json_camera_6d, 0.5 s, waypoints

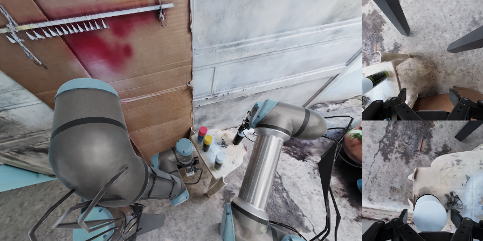R 535 91 1166, -2 62 79, -90 33 -28, 87. L 36 290 845, 7 57 82, -97 23 -8, 88. Camera 1213, -7 -57 -82
{"right": {"position": [0.535, 0.091, 1.166], "rotation": [0.429, 0.716, -0.550, -0.903, 0.326, -0.280], "gripper": 0.087}, "left": {"position": [0.036, 0.290, 0.845], "rotation": [0.230, 0.787, -0.573, -0.971, 0.225, -0.080], "gripper": 0.088}}

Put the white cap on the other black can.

{"right": {"position": [0.533, 0.107, 1.187], "rotation": [0.431, 0.715, -0.550, -0.902, 0.327, -0.281], "gripper": 0.088}, "left": {"position": [0.036, 0.291, 0.845], "rotation": [0.230, 0.787, -0.573, -0.971, 0.225, -0.080], "gripper": 0.088}}
